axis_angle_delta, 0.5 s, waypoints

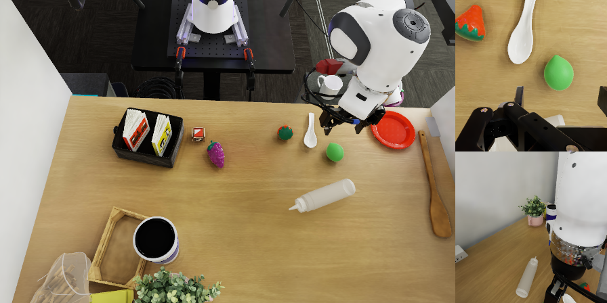R 539 343 123, 4 2 -100, -5 100 2, 81. Camera 949 -1 828, -44 5 -90, 1 100 5

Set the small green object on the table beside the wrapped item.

position: 1.4 1.7 -3.7; rotation: -0.35 0.50 0.79 4.3; gripper: 8.0
